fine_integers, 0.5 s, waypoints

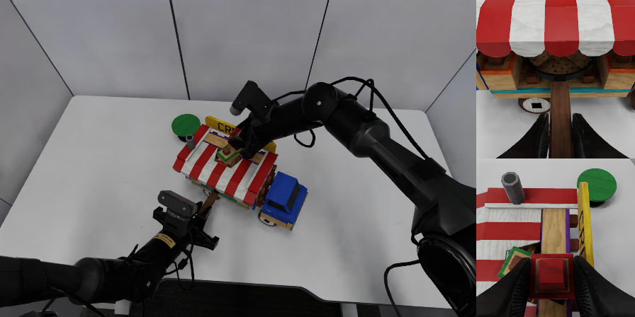R 400 20 221, 26 65 -71, 93 -37 -1, 31. L 274 89 110, 79 -35 -50, -40 -92 0, 17. Camera 20 -8 695, 56 4 -83, 7 -100 0
39999,2034,22121,-21281,-14325,-8651,3084,27403,8859,11035,25049,-5211,14421,1683

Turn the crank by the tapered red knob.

39936,2002,21997,-21292,-14312,-8568,4808,27422,8869,11044,25046,-5189,14446,0
